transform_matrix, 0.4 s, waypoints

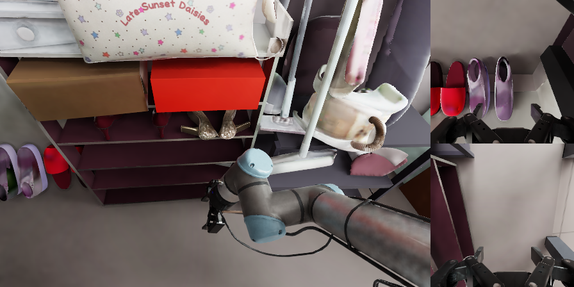R 369 -36 428, 1 37 -93, -100 3 0, 87. L 600 899 251, 80 -3 -60, 3 100 0, 88. Camera 87 0 1134, 62 -11 -77, -10 -99 6
right matrix: -0.031 -0.999 0.009 0.369 -0.930 0.032 0.367 -0.036 -0.367 0.003 -0.930 0.428; gripper: 0.087
left matrix: -0.602 0.032 0.798 0.600 0.019 0.999 -0.026 0.899 -0.799 -0.001 -0.602 0.251; gripper: 0.088

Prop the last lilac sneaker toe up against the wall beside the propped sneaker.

right matrix: -0.030 -1.000 0.009 0.369 -0.929 0.031 0.368 -0.036 -0.368 0.003 -0.930 0.428
left matrix: -0.601 0.030 0.799 0.599 0.018 1.000 -0.024 0.899 -0.799 0.000 -0.601 0.253
